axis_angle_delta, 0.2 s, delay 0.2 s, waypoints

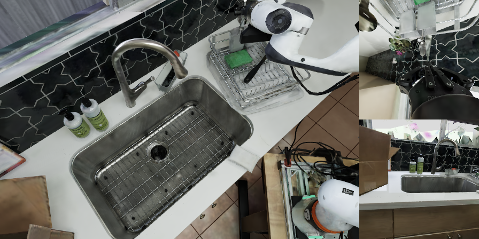R 343 -746 514, 11 -84 -53, 99 15 -4, 4. Camera 549 121 1151, 3 -46 -89, -100 -8 1

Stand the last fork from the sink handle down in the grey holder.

position: 1.4 -2.4 -1.0; rotation: -0.70 -0.40 0.60 2.5; gripper: 0.0
